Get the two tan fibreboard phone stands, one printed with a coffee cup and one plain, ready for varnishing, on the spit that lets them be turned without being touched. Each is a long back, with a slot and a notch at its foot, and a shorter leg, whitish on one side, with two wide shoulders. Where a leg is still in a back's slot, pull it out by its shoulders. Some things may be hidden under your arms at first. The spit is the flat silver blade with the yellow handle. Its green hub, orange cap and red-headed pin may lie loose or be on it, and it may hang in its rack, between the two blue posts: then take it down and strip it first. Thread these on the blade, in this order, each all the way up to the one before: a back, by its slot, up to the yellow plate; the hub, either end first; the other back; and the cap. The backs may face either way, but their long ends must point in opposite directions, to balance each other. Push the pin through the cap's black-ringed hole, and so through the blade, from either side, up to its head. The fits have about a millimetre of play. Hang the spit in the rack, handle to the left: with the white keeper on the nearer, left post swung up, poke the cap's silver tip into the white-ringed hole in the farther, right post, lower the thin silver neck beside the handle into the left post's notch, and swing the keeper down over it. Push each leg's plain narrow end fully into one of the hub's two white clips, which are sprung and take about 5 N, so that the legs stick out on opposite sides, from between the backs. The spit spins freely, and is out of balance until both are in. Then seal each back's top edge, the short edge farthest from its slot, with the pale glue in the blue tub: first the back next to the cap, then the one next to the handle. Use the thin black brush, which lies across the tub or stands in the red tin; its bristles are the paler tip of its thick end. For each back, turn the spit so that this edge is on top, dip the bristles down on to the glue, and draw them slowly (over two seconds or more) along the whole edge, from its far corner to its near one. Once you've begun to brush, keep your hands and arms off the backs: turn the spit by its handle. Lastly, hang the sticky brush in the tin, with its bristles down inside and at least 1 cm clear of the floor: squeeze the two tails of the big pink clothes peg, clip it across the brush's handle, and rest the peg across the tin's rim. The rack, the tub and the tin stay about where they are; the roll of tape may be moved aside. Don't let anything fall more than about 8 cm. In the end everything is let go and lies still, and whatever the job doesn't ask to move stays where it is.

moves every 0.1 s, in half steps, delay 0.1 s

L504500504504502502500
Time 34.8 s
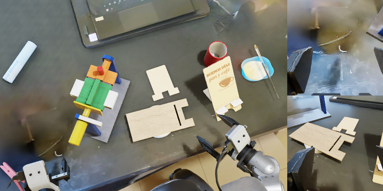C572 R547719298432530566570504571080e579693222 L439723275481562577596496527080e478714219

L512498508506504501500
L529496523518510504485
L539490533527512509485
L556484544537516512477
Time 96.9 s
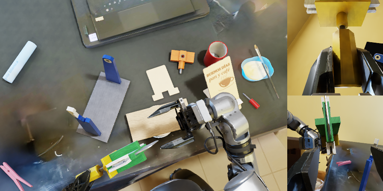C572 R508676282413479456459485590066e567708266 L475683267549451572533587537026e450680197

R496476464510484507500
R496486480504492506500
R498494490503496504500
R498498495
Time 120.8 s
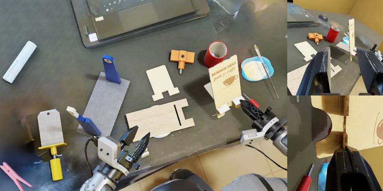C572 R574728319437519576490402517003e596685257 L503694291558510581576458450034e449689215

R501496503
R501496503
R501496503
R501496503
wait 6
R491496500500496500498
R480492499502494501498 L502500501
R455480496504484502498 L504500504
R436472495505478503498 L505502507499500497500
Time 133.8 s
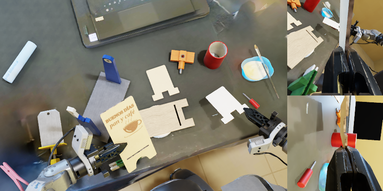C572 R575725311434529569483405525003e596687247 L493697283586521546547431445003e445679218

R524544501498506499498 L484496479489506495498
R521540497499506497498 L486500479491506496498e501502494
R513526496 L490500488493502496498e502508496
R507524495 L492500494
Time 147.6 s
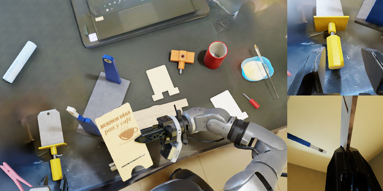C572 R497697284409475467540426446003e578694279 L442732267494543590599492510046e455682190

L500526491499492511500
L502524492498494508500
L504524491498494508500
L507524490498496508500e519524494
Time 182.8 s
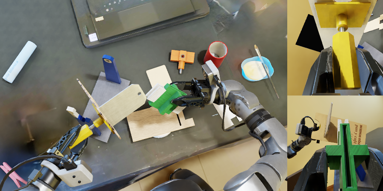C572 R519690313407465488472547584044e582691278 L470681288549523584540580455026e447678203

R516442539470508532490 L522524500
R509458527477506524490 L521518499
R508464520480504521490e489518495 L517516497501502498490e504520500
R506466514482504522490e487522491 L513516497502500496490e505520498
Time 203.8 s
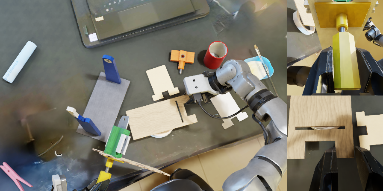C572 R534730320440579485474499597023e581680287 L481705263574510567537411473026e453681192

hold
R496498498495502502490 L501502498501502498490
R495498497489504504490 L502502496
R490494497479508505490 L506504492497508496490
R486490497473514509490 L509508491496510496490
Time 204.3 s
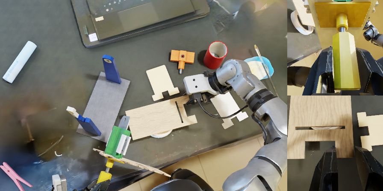C572 R533729320439577481476505597023e580680287 L482705263575509566535411471026e453681192

R485488495464518509490 L511510487495512493490
R484488492459520511490 L510510485493512492490e501518507
R482486491458520513490 L509510487493514492490e502518510
R483488489456520512490 L508508488493514492490
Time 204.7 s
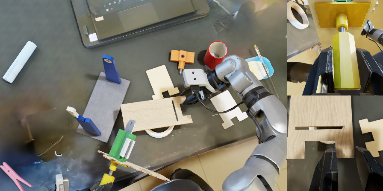C572 R531727319433569473484522596023e578682289 L484705261580507560530409471026e453682194

R484486487457520510490 L506508492493512492490
R481484488457520510490 L508510493491512491490
R479484485457520510490 L507508499493510492490
R475482483458520513490 L507510504493510492490
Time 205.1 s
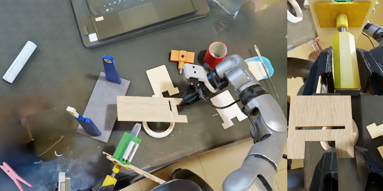C572 R527725317424555466495547588023e575683290 L485705260585505553523407472026e452684197

R475480479458520513490 L508512506491508491490
R473478478456518512490 L509512509491508491490
R472480475454518511490e499496502 L508512511491508491490
R473480473456516512490e499498502 L507512513491508491490
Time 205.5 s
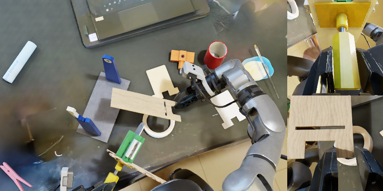C572 R524722314417543464500565576023e574684290 L486706262587502549517405473026e451686200

R477480475456516512490 L506514514490508493490
R477480475455514513490 L506514514490508493490
R479480479453516513490 L504512515492506494490
R479478483453516513490 L502510514493506492490
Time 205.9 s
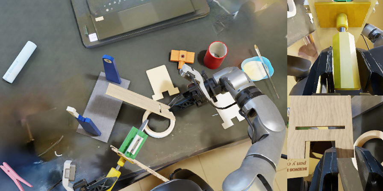C572 R520718309411525463502584554023e574684290 L487707265589500545511404476026e451689206

R482476487456516512490 L497510514493506492490
R484476487456516512490 L497510514493506492490
R486476488458514513490 L496514513491506496490
R483476485460512513490 L496514512491506496490
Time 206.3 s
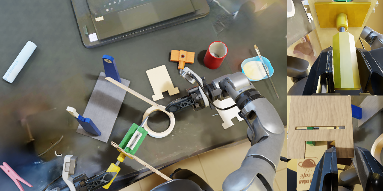C572 R518715308406513468501594534023e574686289 L486708268590497543507403479026e450691210

R484484483473508509490 L498510508493504496490
R487490482484504505490 L500508504
R485492481493500505490 L501504503
R484494483494500504490
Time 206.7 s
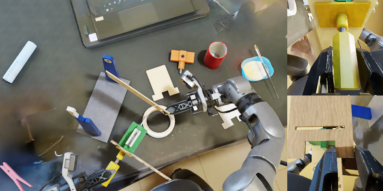C572 R515713305404504471498598520023e575688287 L486709269591497541505402482026e450692213

R488496487
R488496487
R489498486
R491498487
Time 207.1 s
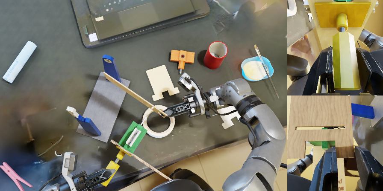C572 R514713303404504472498598518023e576689286 L486709269591497541505402482026e450692213

R493498492
R496498496
R496498496
R497498496
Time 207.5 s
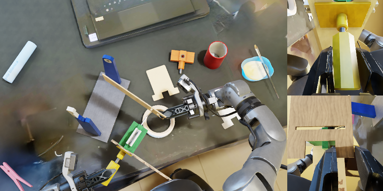C572 R513713303404503472498598518023e576689285 L486709269591497541505402482026e450692214

R497498496
R497498496
R497498496
R497498496
R497498496
R497498496
R497498496
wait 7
R497502496
R496504491
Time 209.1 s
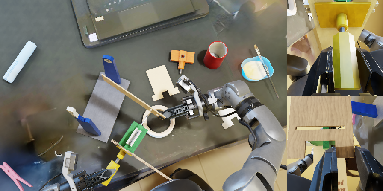C572 R513713302404503471497598518023e576690285 L486709269591497541505402482026e450692214

R493504487499500502490
R492502489
R495498497
R497498501
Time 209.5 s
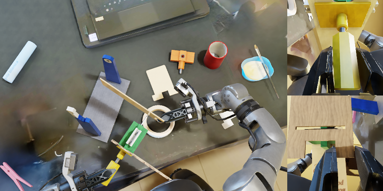C572 R512714300404502471497599517023e576691284 L486709269591497541505402482026e450692214

hold
hold
R497498501
R498496499
R496496496
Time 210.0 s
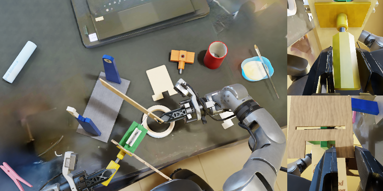C572 R512713300404502471497599517023e576691284 L486709269591497541505402482026e450692214

R495498493
R495498493
R493500492
R491500491
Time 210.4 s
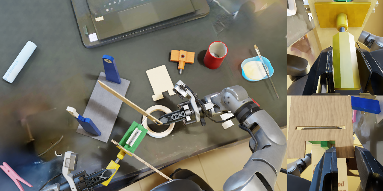C572 R511714298404502471497599517023e577692283 L486709269591497541505402482026e450692214

R490500488
R492498489
R492498489
R490500488
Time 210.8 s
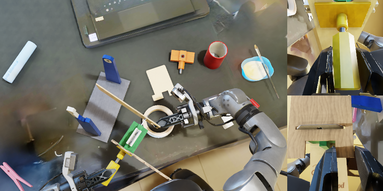C572 R510714297404502471497599517023e577692282 L486709269591497541505402482026e450692214

R490500488
R490500488
R490500488
R490498488
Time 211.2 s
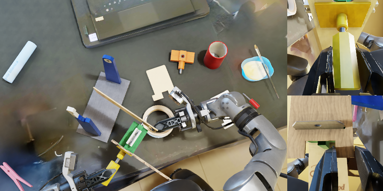C572 R508714294404502471497598517023e578694280 L486709269591497541505402482026e450692214

R491498491
R493498492
R496500496
hold
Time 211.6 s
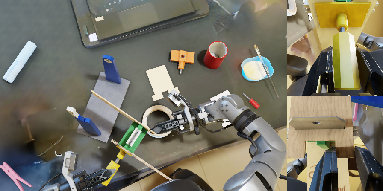C572 R507714293404502471497598517023e578694279 L486709269591497541505402482026e450692214

hold
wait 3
R499500497499498502514
R499498497499498502514
R499500497499500502511
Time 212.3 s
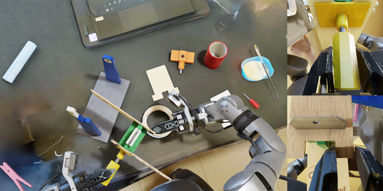C572 R506714292404500471495598517034e578695279 L486710269591497541505402482026e450692214

R502504501
R502504501
R502504501
R502504501
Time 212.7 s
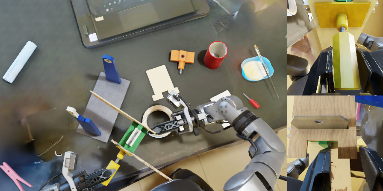C572 R506714292404500471495598517035e578695279 L486710269591497541505402482026e450692214

R511504505
R519502507
R538506514502502496500
R550508521501502494500
R547512530505508485500
